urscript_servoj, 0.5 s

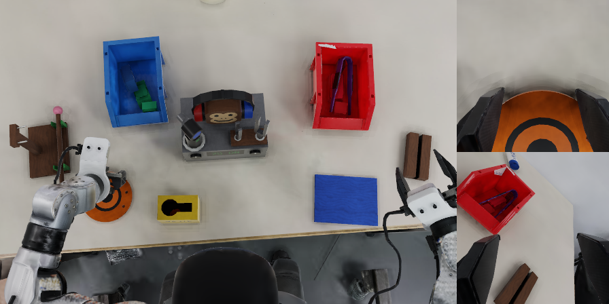R joints 23 -53 -47 -17 27 4 38, 259 -329 182, 95 17 -26, 30 -74 60, 62. L joints -33 68 -15 0 -87 67 23, 292 246 12, 42 -5 -91, -13 -99 0, 59. Camera 89 -1 922, 26 0 -97, -2 -100 0
servoj([0.3971, -0.9245, -0.8267, -0.2987, 0.4721, 0.0738, 0.6600]) # right
rq_move(62) # right
servoj([-0.5846, 1.1938, -0.2574, -0.0030, -1.5200, 1.1742, 0.3992]) # left
rq_move(72) # left

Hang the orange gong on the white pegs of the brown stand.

rq_move(61) # right
servoj([-0.1783, 1.3414, -0.0456, -0.2540, -1.6232, 1.0484, 0.4042]) # left
rq_move(70) # left
